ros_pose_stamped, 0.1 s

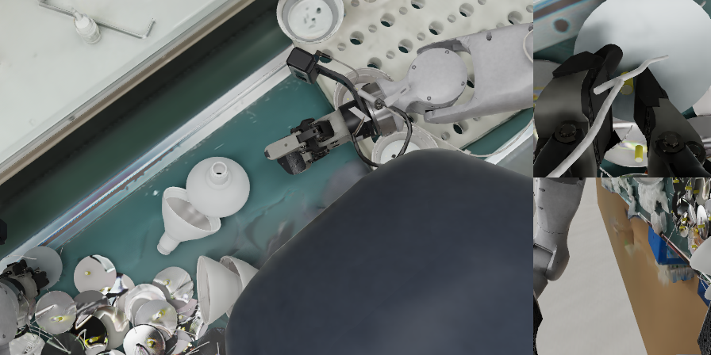R 308 -82 257, 27 94 -20, -3 -21 -98, 93. L 436 355 53, 25 -10 -96, -35 -93 0, 7. Camera 190 25 1049, 13 -10 -99, -62 -78 0
right_pose: {position: {x: 0.3083, y: -0.0822, z: 0.2573}, orientation: {x: -0.770, y: 0.097, z: -0.097, w: 0.623}}
right_gripper: {position: 0.0932}
left_pose: {position: {x: 0.4360, y: 0.3548, z: 0.0533}, orientation: {x: 0.975, y: -0.179, z: 0.131, w: 0.025}}
left_gripper: {position: 0.0066}

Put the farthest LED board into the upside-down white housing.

right_pose: {position: {x: 0.3082, y: -0.0822, z: 0.2573}, orientation: {x: -0.770, y: 0.097, z: -0.097, w: 0.623}}
right_gripper: {position: 0.0943}
left_pose: {position: {x: 0.4171, y: 0.3390, z: 0.0722}, orientation: {x: 0.975, y: -0.169, z: 0.128, w: 0.067}}
left_gripper: {position: 0.0000}
